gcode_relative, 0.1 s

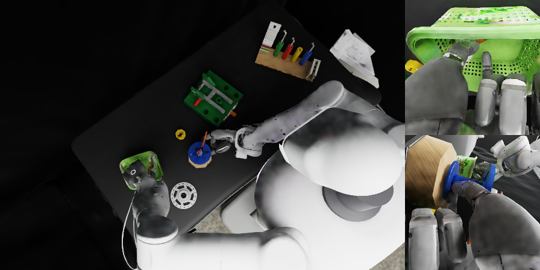R 353 172 62, -8 94 -34, -88 10 47, 0, tips -36 -92 188, -35 -96 188, -22 -78 94, -2 -80 88, 17 -86 79. L 437 410 31, 0 0 -100, 89 45 0, 13, tips -48 85 188, -47 105 188, -27 82 91, -7 83 86, 12 89 76. Camera 222 258 1208, 16 -11 -98, -59 -81 -1

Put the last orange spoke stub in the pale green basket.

T2 G91 G1 X0.0 Y0.1 Z3.7 A-0.1 B0.1 C0.0 S15.6
